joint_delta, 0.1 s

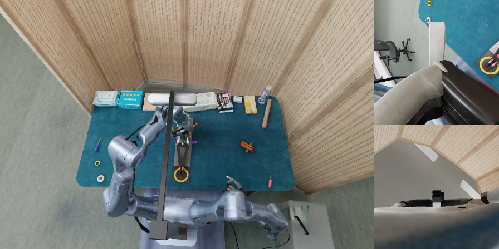R joints 0 -99 150 34 62 111 -159, 175 -292 178, 82 2 57, 37 75 -55, 11, tips -8 105 111, -23 113 142, -29 85 92, -45 83 82, -60 78 70. L joints -147 -57 30 -58 0 -68 41, 332 36 399, -37 60 -70, 38 -59 -71, 18, tips -3 95 111, 16 112 141, 19 65 66, 34 65 59, 50 71 53. Camera -83 -48 1322, 46 2 -89, 5 -100 0

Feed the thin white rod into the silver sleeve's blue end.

R527511503490485505435489t500500500i500500500l500500500 L500500500500500500500482t500500500i500500500m500500500l500500500
